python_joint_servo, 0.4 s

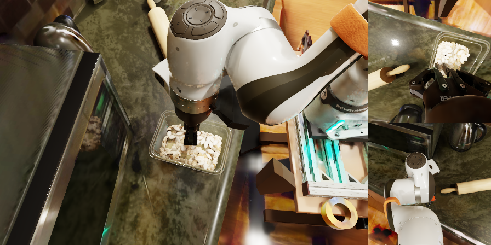R joints 9 -7 12 -145 2 140 19, 420 163 40, 1 -1 -100, 1 100 -1, 22. Camera 412 429 606, 5 -46 -89, -100 -8 -1
arm.servo_j([0.163, -0.130, 0.214, -2.539, 0.036, 2.437, 0.328])
arm.gripper.move(0.022)

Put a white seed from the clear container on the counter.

arm.servo_j([0.164, -0.110, 0.207, -2.525, 0.041, 2.439, 0.305])
